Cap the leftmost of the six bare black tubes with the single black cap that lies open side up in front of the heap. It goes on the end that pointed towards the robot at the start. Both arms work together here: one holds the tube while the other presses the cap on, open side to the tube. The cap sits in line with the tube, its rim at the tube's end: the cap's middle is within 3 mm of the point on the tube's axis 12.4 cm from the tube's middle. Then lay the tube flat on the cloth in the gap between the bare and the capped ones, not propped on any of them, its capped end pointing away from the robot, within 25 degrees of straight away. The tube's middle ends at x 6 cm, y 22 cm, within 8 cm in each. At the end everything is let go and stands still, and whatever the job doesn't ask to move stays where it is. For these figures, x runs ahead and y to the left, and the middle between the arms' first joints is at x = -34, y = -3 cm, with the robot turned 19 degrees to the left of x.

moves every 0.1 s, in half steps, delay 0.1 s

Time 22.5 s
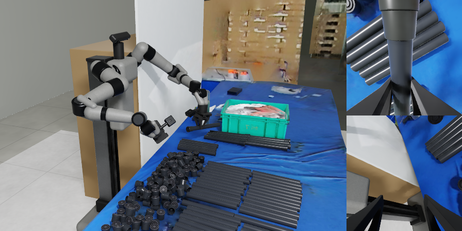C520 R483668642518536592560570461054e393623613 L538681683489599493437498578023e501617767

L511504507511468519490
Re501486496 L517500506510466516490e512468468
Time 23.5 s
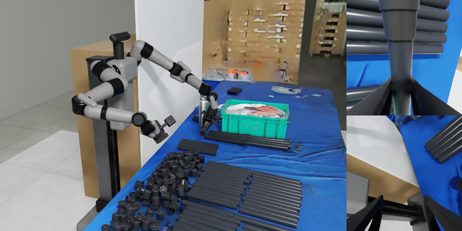C520 R483668642518535592560570461054e393621612 L545686691467594497408468523023e504610753

L513504502505462502490
L512508504506464504490e501490474
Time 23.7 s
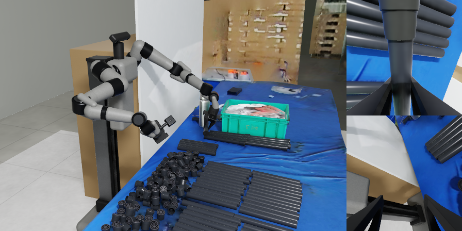C520 R483668642518535592560570461054e393621612 L547686691467594494406467510023e504610751

Re499488496 L508504499501478504490e501486478
Re501488496 L511500500502482499490
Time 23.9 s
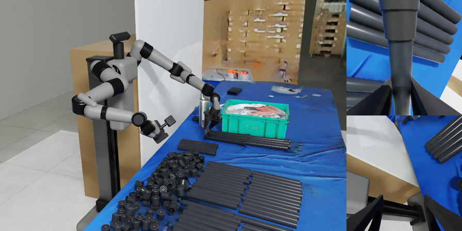C520 R484668642518535592560570461054e393621612 L548688692465593491406465498023e504610749

L510498498502478499490
L506504500503476503490
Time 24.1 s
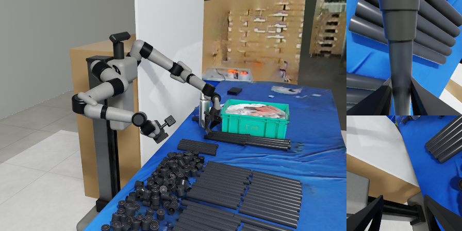C520 R483668642518536592560570461054e394620611 L549688693466594491407465492023e504609748

L506502500503486501490
L504504499502484499490
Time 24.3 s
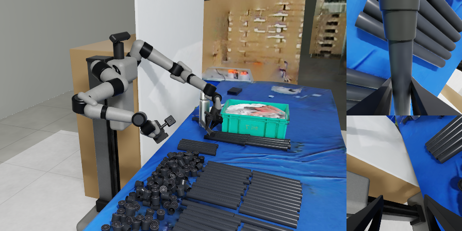C520 R483668642518536592560570461054e394620611 L550688693466593489408465484023e504609746

L506504498502478499490
L504506501501474502490e500498483
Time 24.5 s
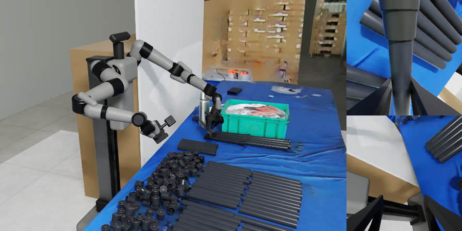C520 R483668642518535592560570461054e394620611 L551688693468594488409466478023e504609746

L500506500501484502490e500494487
hold
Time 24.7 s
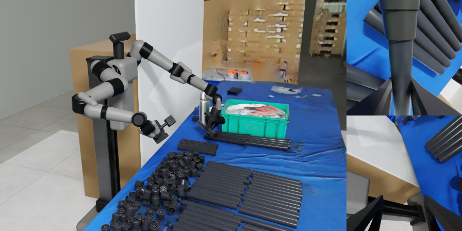C520 R483668642518535592560570461054e394620611 L550690694467593485412464470023e504609745

L505494496
L505494496
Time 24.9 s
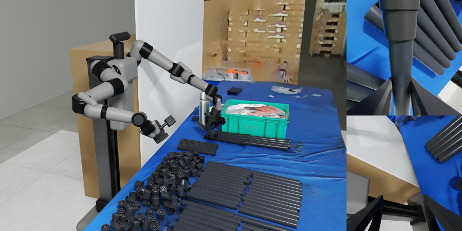C520 R483668642518535592560570461054e394620611 L550690694467593485412463469023e504609745

L503496497
L504496499
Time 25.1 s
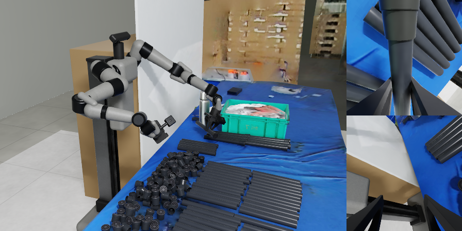C520 R483668642518535592560570461054e394620611 L550690693467593485412464469023e504609744

hold
hold
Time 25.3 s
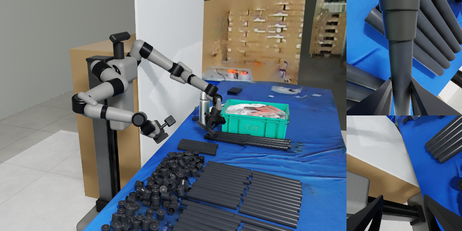C520 R483668642518535592560570461054e394620611 L551689693467593485412464469023e504609744

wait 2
L503506503503484501490
L506510504503468503490
L503514501503462501490
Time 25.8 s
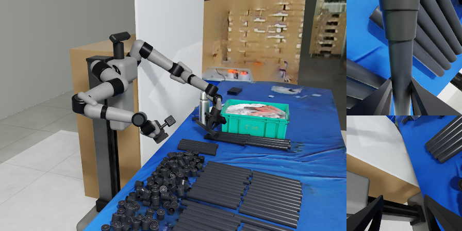C520 R483668642518535592560570461054e394620611 L552689694469594485414466462023e504609743

L495518498501462502490
L488524496499462503490
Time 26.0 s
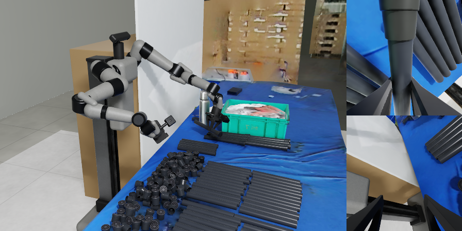C520 R483668642518535592560570461054e394620611 L554689695473595482420468449023e504611743

L489522493500462500490
L489524493500464500490e493546509
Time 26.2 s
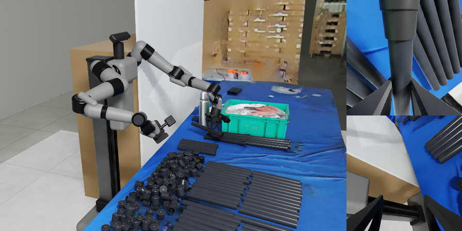C520 R483668642518535592560570461054e394620611 L554690694477595479428469438023e504616744

L485528493501464502490e493536509
L492530496502466499490
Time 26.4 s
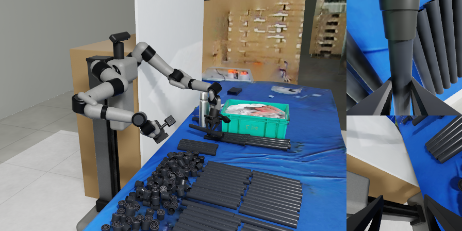C520 R483668642518535592560570461054e394620611 L553692693481595476436470430023e503621745

L496538499503468497490
L484548497503482501490
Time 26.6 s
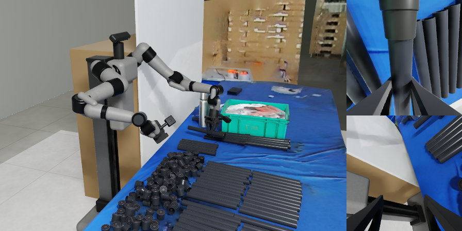C520 R483668642518535592560570461054e394620611 L554694694487596476445473421023e502625745

L480544492501492504490
L493528494
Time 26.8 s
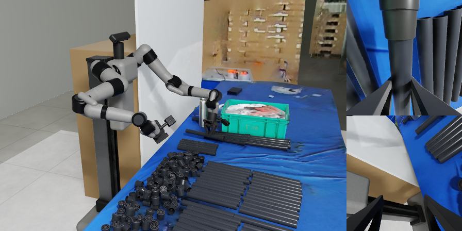C520 R483668642518535592560570461054e394620611 L552699694487596477449473418023e500631744

L500514494
L501512497499496498490
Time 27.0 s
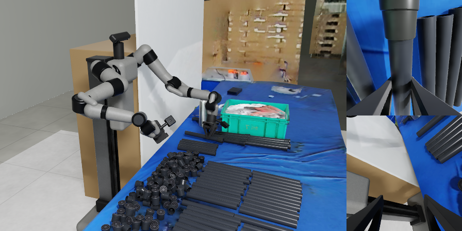C520 R483668642518535592560570461054e394620611 L551701694487596477450474418023e499631744

L501512497
L498514494499496498490e508478505
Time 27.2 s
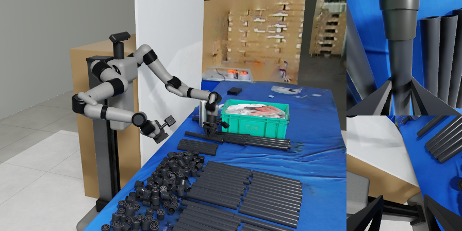C520 R483668642518535592560570461054e394620611 L552702694489597478450476417023e500631744

L496518495e511472507
L503514509504496501490
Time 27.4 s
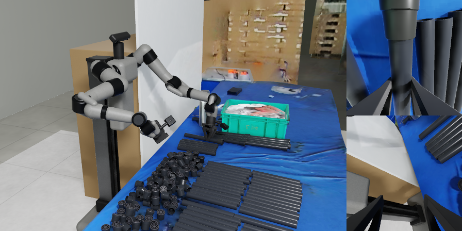C520 R483668642518535592560570461054e394620611 L550704692488597477450474417023e500630744

L514506508
L506504498
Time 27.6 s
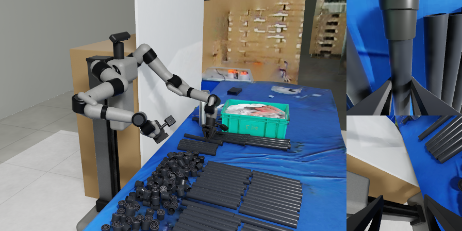C520 R483668642518535592560570461054e394620611 L551706694489597480451477416023e501629744

L502502493
L502500493e504488505
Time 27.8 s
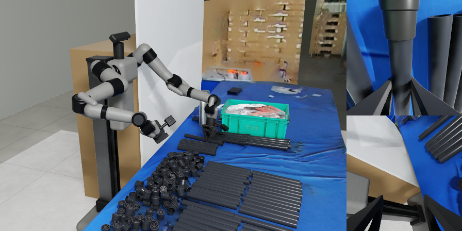C520 R483668642518535592560570461054e394620611 L551706694489597480451477416023e501628743

L501500496e504488505
L501498496
